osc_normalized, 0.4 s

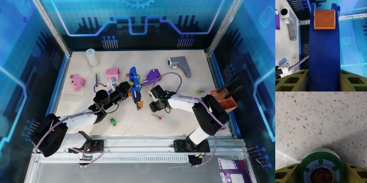R 258 -119 16, 30 16 -94, 49 -87 1, 50. L 280 35 237, 64 -77 2, -8 -4 100, 33. Camera -164 -8 951, 49 1 -87, 0 -100 -2

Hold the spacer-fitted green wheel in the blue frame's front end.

[-0.004, -0.003, 0.161, -0.005, -0.004, 0.000, 0.20, 0.000, 0.000, 0.000, 0.000, 0.000, 0.000, 0.59]
